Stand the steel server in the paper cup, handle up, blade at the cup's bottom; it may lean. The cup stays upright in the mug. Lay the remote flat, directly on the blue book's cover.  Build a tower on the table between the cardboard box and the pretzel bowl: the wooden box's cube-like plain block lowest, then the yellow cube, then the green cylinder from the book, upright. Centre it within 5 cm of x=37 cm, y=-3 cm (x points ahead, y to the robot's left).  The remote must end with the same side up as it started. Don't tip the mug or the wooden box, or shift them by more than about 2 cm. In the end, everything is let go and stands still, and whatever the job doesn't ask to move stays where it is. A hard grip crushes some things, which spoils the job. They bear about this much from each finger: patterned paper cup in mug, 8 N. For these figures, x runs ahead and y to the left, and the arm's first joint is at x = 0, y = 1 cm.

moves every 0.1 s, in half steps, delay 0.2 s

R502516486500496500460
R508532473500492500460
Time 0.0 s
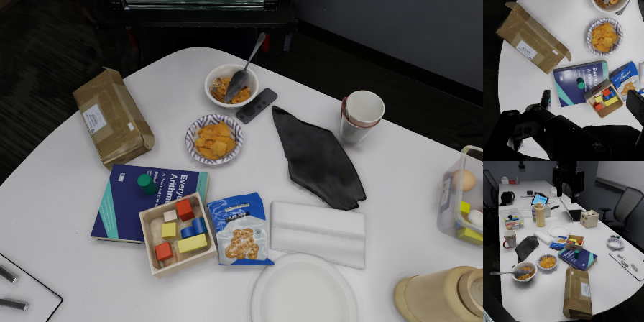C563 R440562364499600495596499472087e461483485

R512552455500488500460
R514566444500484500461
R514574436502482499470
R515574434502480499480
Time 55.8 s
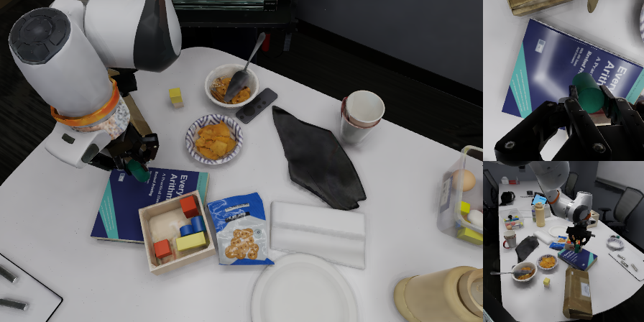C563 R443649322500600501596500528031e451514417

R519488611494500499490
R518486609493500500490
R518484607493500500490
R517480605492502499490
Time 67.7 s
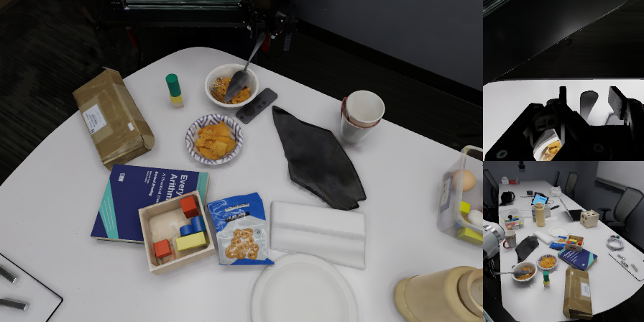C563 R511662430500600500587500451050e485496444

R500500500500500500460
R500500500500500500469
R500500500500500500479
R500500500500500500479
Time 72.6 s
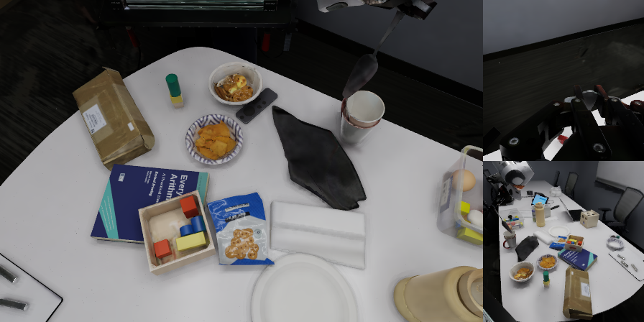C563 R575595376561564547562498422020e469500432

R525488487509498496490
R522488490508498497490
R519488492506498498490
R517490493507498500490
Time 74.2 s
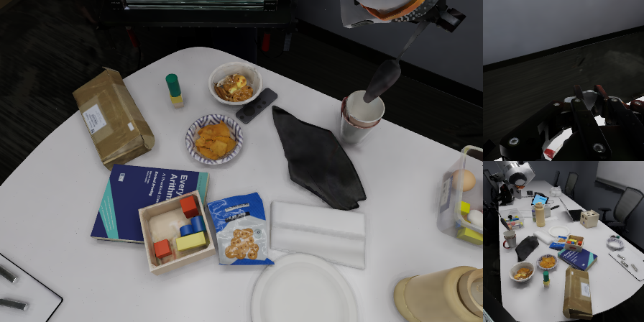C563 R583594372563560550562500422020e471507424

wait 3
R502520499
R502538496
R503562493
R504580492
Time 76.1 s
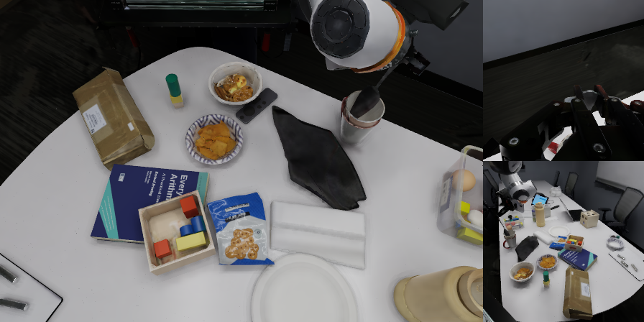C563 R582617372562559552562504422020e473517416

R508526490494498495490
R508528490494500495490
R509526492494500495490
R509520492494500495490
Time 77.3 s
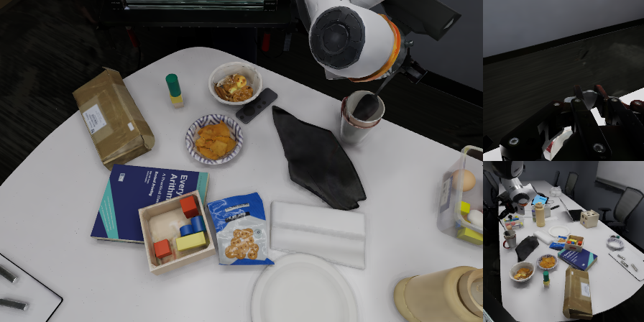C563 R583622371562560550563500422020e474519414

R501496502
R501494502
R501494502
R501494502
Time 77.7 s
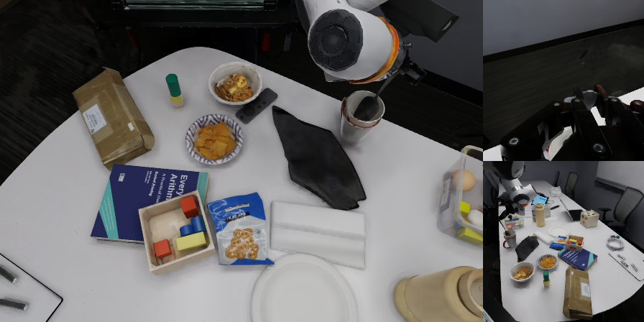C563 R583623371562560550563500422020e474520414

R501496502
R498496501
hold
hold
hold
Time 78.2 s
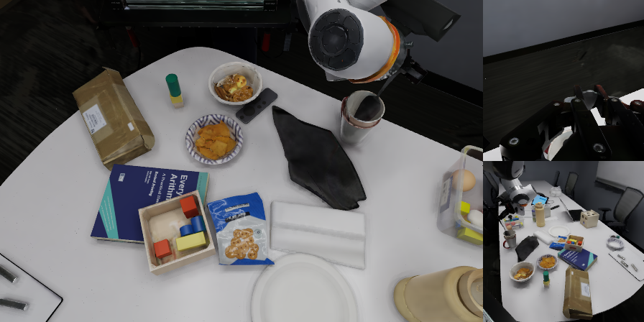C563 R583622371563559550562500422020e474520414

R498500504
R498500504
hold
hold
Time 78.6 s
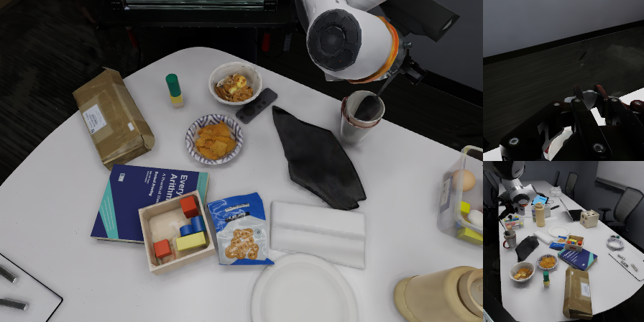C563 R583622371563559550562500422020e473520414

hold
hold
R500500500500500500536
R500500500501500502536
R500500500501500502536
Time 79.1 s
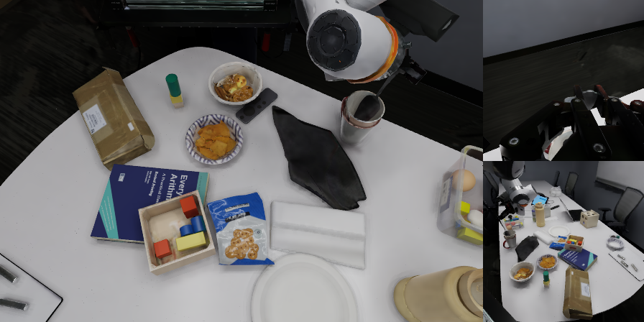C563 R583622371563559550562500422020e473520414

R500500500501500502527
R500500500501500502518
R500500500501500502509
hold
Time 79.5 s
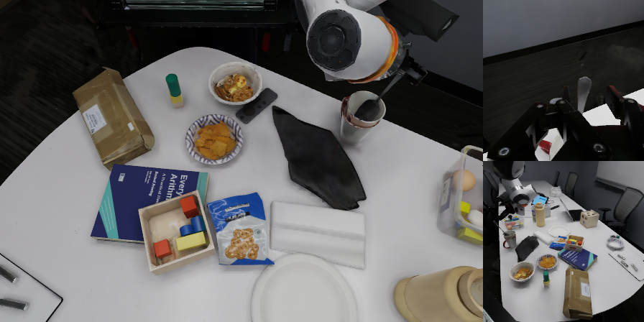C563 R583622371563559550562500422056e473520414

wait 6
R484484487
R468470476
R444460468496488501500
R424454468491476501500
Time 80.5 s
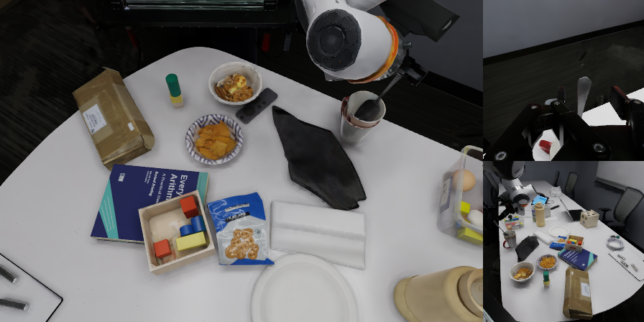C563 R582621370563559550562500422057e473519414

R423472483487464502500
R430490498483454500500
R446510513480448499500
R454522522480446499500
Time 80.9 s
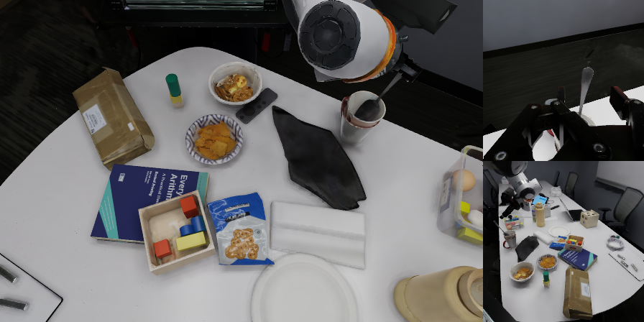C563 R572615367555562556572499430057e471518415

R463528523479444498500
R466532524481444497500
R466532521481444497500
R465534520482444495500
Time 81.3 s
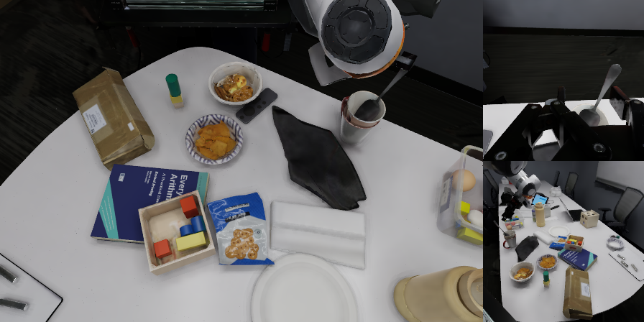C563 R566617371541568561586495448057e472518415

R465534520482444495500
R465534520482444495500
R465534520482442495500
R465532520482442498500
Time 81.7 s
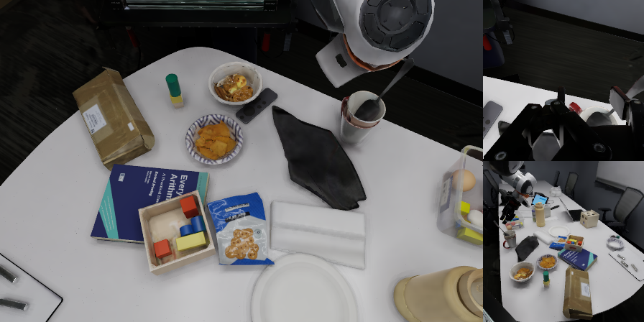C563 R560620376522574563597492476057e475518416

R463530521482442498500
R462528522482442498500
R457528525482442498500
R455526529482440498500
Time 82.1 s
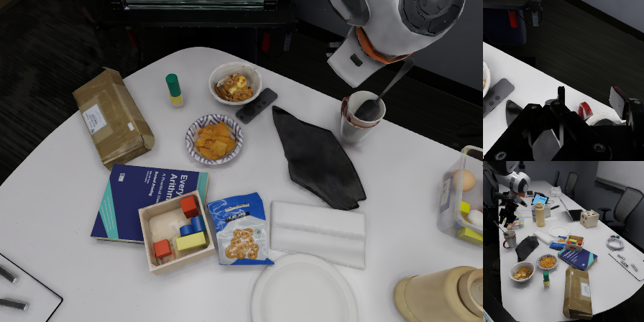C563 R556625379505580560600491503057e478517417

R455524529483440497500
R457524530483440497500
R463526528483440497500
R465528527483440497500
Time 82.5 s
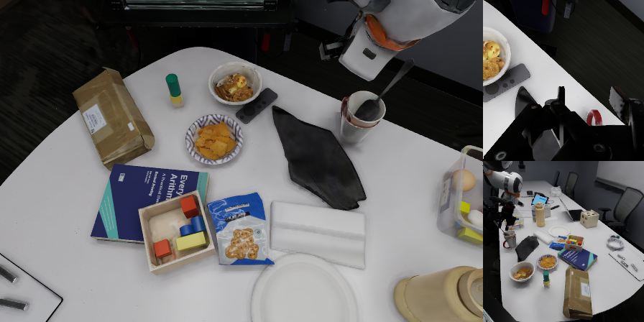C563 R550628383489583554595494530057e480515419

R469530526485438496500
R471530525487438495500
R473532524488438496500
R473532524489438498500
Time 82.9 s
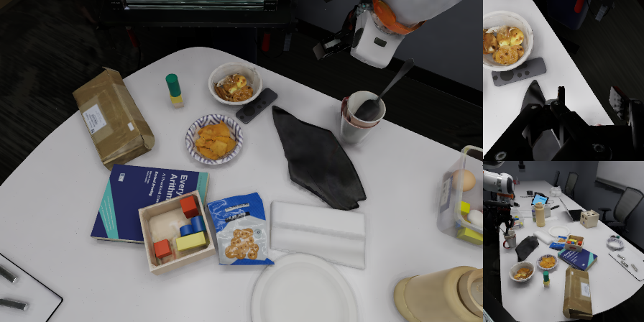C563 R545632387474586544584498554057e482512422

R474532523491436497500
R477530523493436497500
R480530524494436499500
R482530523494436499500e516480530
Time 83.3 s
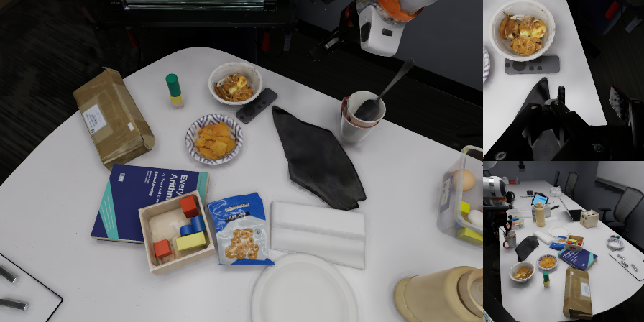C563 R541636391462587531566502575056e484510425

R486532522497436500500
R486532522497436500500
R487532519498434501500
R488532518501436502500
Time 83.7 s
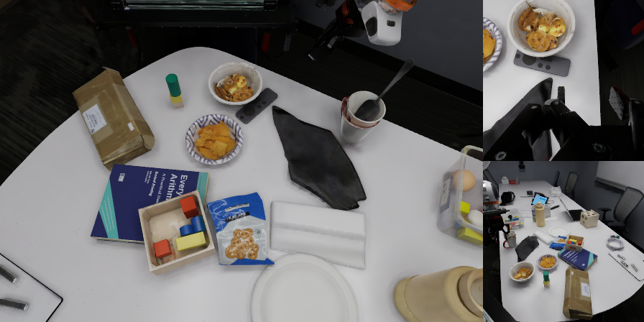C563 R538640395452586518543506590056e486508428

R488532518501436502500
R491534518504436502500
R491534518504436502500
R494534519504434502500
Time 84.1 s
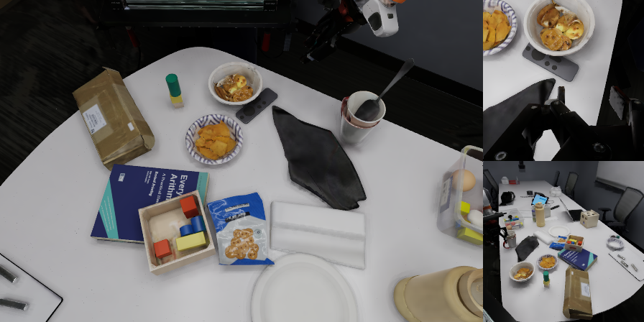C563 R535645398445584503517507598056e489508429

R495534521505434504500
R496532522505434504500
R499532523505436504500
R499534523505436504500
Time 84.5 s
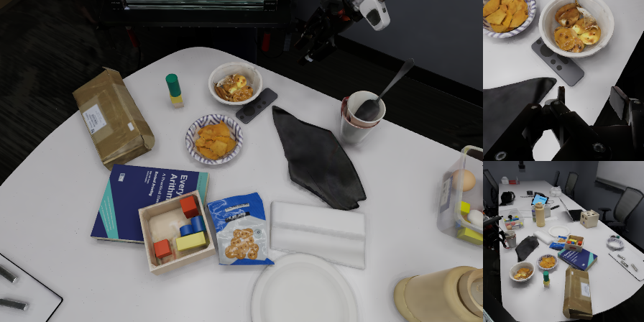C563 R532650401442581488488507599056e491508431

R499534523505436504500
R500536524506436505500
R497540524508436504500
R497544524509436506500
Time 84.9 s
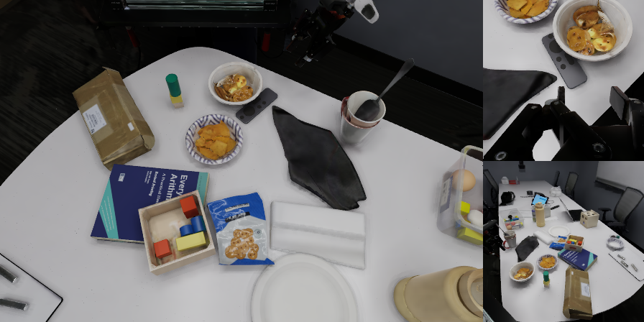C563 R529654403444578472462506592056e493508432

R493550517509442506500
R492554513509450503500
R496554512511458502500
R504546512511468502500
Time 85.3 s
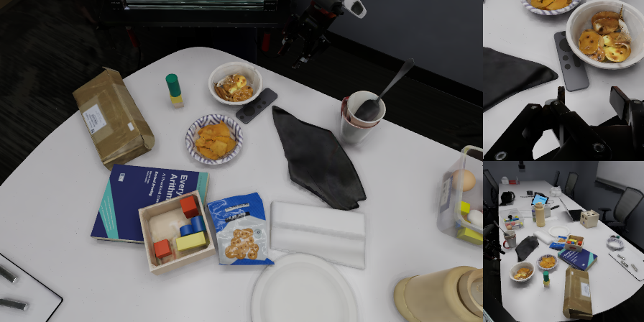C563 R526659404449575457439504579056e495509433

R507542510512478499500
R513538508510482498500
R513536508510486498500e511516492
R513534508510486498500
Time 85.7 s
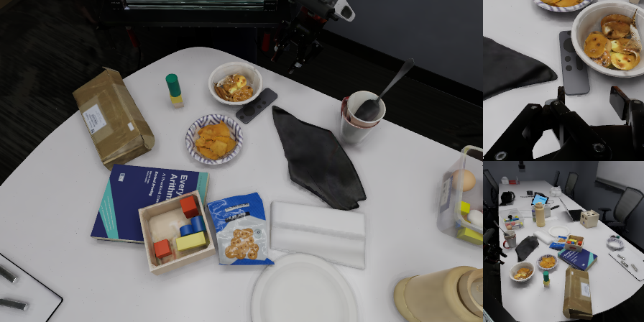C563 R523663404451574454433502574056e496510432

R514534510510488498500
R516534509509488496500
R516534509509488496500
R520532511509488496500
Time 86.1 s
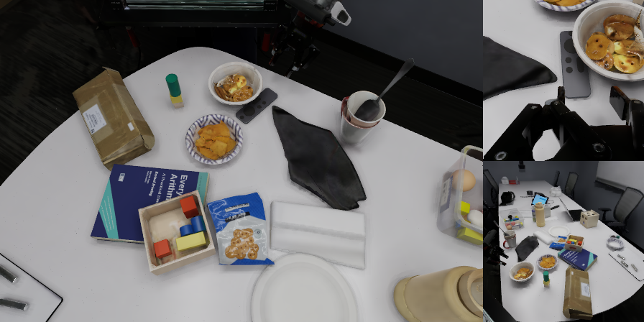C563 R522665402452574453432502573056e497511431

R522528514509490496500
R525524514509490496500
R526522516509492496500
R526522513508492494500
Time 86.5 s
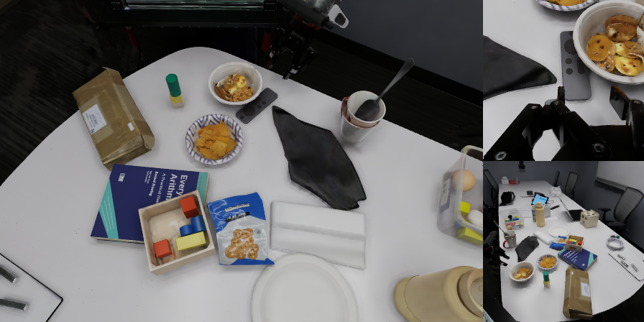C563 R521666402452574453431501572056e497512430

R525522514508492494500
R521520512508492497500
R513514508506494498500
R508508504
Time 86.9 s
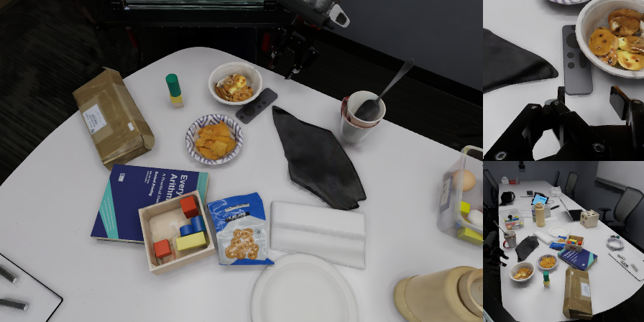C563 R523668403454576453429501571056e497513430

hold
hold
hold
R499498498
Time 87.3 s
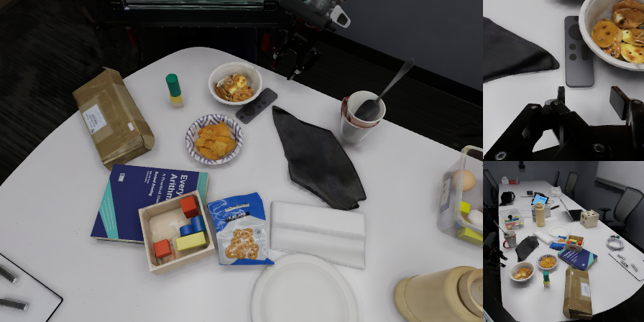C563 R524670404455577454428500569056e498514429

R497498500
R497498500
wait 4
R489510491
R480522482
R473536475
R468544476
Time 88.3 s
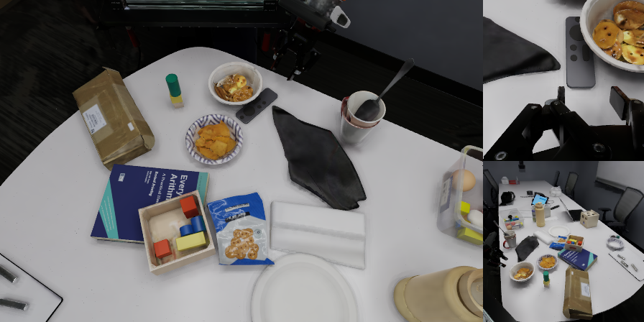C563 R523670402456577453428500569056e497514429

R479540483
R483540485
R489536488
R492534489
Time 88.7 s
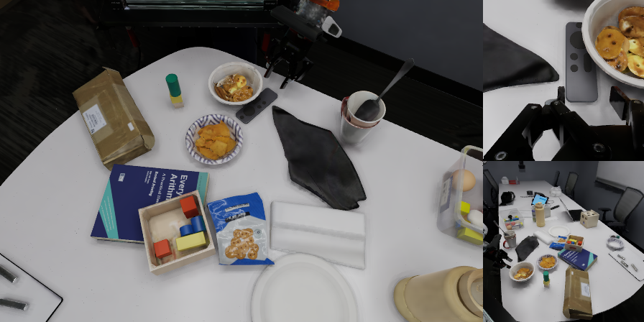C563 R518674398455577454427499568056e497516426

R495526493
R497524495498504497500
R497522495498504497500
R497522495498504497500
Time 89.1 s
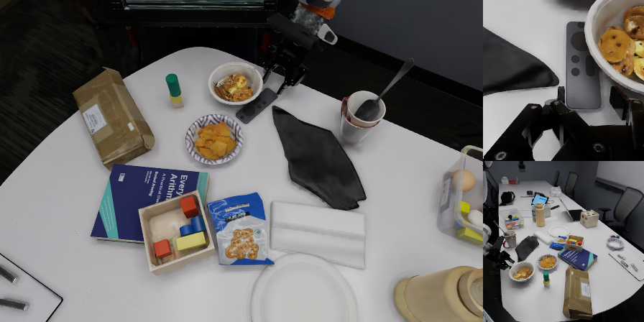C563 R517678397455577454426498568056e497519424

R495524496498506497500
R494524495498506497500
R495524496498506497500
R498520497498506497500
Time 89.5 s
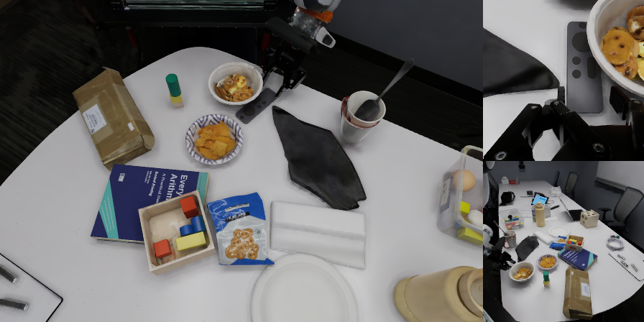C563 R516679395455577454426498567056e497520423

R500516500497506495500
R503512500497506495500
R502510503497506495500
R502510503498506497500
